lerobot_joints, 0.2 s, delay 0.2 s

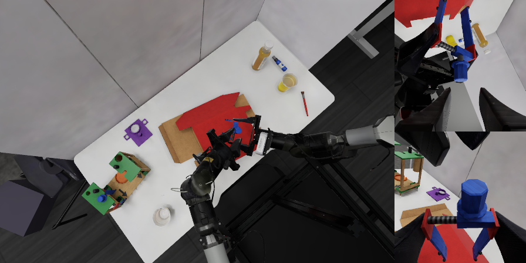R joints 57 88 -41 35 -35 -49, 305 5 256, 79 59 -18, 61 -71 34, 77. L joints -21 83 -72 -60 59 -75, 290 38 335, 19 -86 -48, 93 0 37, 34. Camera 280 197 948, 15 -13 -98, -62 -78 1
{"right_j1.pos": 56.5, "right_j2.pos": 87.8, "right_j3.pos": -40.8, "right_j4.pos": 35.2, "right_j5.pos": -35.5, "right_j6.pos": -48.7, "right_grip.pos": 77, "left_j1.pos": -21.4, "left_j2.pos": 82.6, "left_j3.pos": -72.1, "left_j4.pos": -59.7, "left_j5.pos": 58.6, "left_j6.pos": -74.9, "left_grip.pos": 34}

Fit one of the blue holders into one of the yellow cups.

{"right_j1.pos": 56.5, "right_j2.pos": 87.8, "right_j3.pos": -40.8, "right_j4.pos": 35.2, "right_j5.pos": -35.5, "right_j6.pos": -48.8, "right_grip.pos": 77, "left_j1.pos": -18.9, "left_j2.pos": 81.6, "left_j3.pos": -72.7, "left_j4.pos": -58.4, "left_j5.pos": 62.5, "left_j6.pos": -75.9, "left_grip.pos": 35}
